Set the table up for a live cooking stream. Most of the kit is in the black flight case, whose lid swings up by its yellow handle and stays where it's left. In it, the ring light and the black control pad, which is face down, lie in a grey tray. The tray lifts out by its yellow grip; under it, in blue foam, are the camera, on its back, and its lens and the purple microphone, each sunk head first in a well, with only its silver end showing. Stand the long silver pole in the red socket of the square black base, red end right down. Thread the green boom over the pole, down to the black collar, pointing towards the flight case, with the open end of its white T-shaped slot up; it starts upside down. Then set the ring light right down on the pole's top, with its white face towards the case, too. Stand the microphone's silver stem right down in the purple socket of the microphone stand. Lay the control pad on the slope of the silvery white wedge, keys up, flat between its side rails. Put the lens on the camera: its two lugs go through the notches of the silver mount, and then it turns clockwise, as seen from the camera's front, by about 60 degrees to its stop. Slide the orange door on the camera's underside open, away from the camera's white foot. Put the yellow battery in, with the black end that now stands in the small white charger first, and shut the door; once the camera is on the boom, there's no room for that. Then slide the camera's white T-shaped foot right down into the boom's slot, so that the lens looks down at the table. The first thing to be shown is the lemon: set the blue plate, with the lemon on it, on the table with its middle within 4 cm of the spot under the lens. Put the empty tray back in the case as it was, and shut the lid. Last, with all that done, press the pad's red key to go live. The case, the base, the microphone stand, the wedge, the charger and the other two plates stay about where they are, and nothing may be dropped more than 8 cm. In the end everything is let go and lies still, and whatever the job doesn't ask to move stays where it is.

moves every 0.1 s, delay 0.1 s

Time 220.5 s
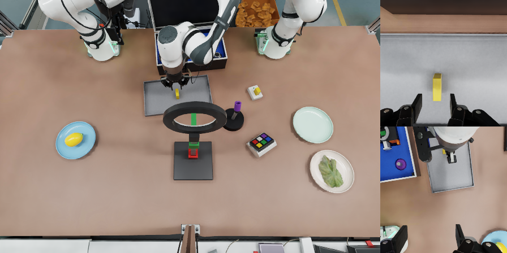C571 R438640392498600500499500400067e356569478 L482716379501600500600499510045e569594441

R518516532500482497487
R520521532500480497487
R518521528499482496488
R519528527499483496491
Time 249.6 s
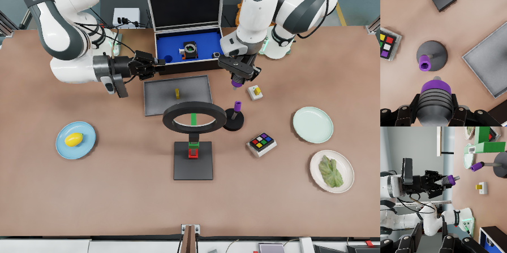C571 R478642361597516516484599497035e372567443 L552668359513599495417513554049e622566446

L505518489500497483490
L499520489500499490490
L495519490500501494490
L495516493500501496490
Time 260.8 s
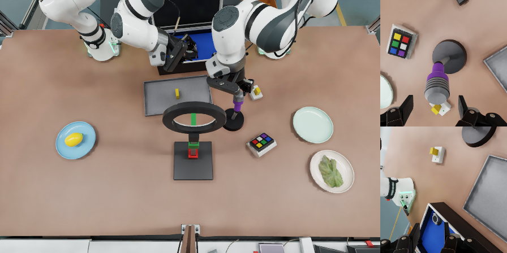C571 R507672397563574525440566455040e384568445 L550676349530595495420528553069e610571434

R525526524492495514506
R525527524492495514506
R524525522492495513506
R526525523492495513500
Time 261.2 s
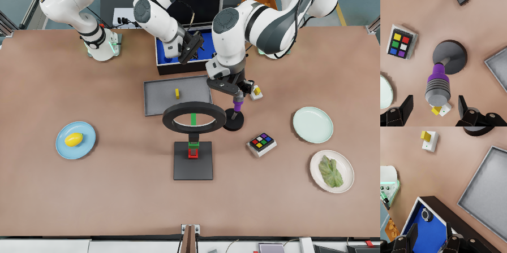C571 R513679405551583522435554446046e390570443 L550676349530595496420528553069e610571433

R527526524492495514500
R526525523493495513500
R527525524493495513500
R527526523492495514500
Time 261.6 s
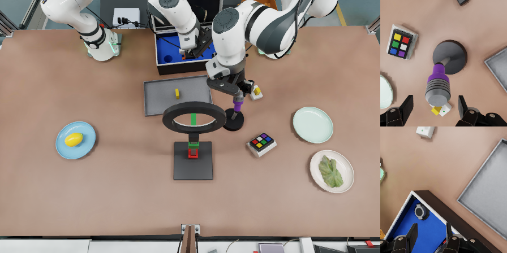C571 R521686414537591517433539437046e398574441 L550676349530595496420528553069e610571433

R524525521493495514500
R524526523493495515505
R523525521493495515505
R522523519493496515500
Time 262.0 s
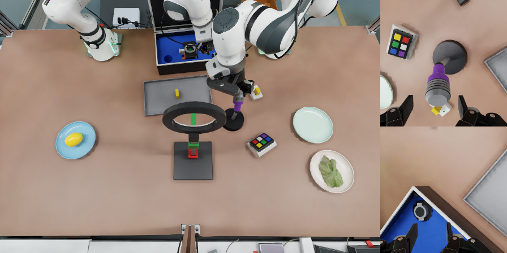C571 R529695424521597510434522429051e409580440 L550676349530595496420528553069e610571433

R517517511495497511500
R514514508495498510500
R511511504495498509500
R508509503495499509500
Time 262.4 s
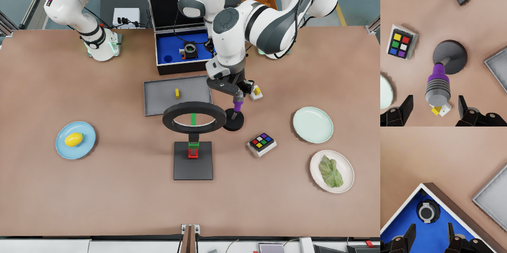C571 R534700430512599507435513425051e417585440 L550676349530595496420528553069e610571433

R508508504496499508500
R506507503496500507500
R505506501497500506500
R504505500497500506500
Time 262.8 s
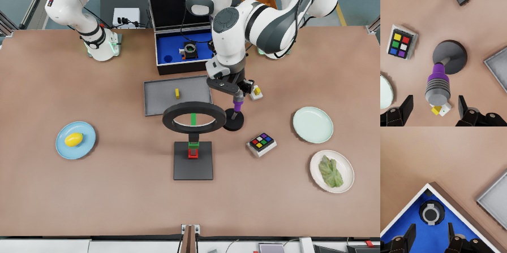C571 R537703433506600504437507423051e422590441 L550676349530595496420528553069e610571434

R503505499497500505500
R503504499496500505500
R501504499497501505500
R500502497497501504500
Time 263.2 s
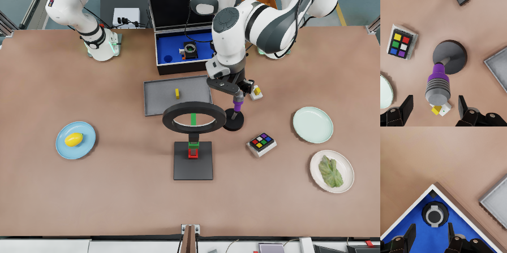C571 R539704434503600502438504422051e425592442 L550676349530595495420528553069e610571434

R498500495498502503500
R497499493498502503500
R496498493498502503500
R496498494498502503500
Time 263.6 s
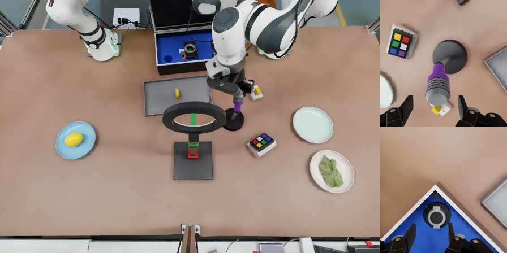C571 R539705435502600501438502422051e427594442 L550676349530595496420528553069e610571434

R497499496
R498500498
hold
hold
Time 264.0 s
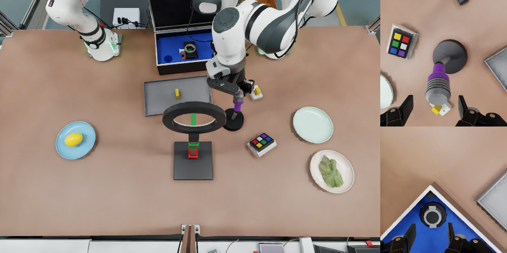C571 R538705433500600500437500423051e427594442 L551676349530595496420528553069e610571434

hold
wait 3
R500512501
R500522503500499499500
R501528504
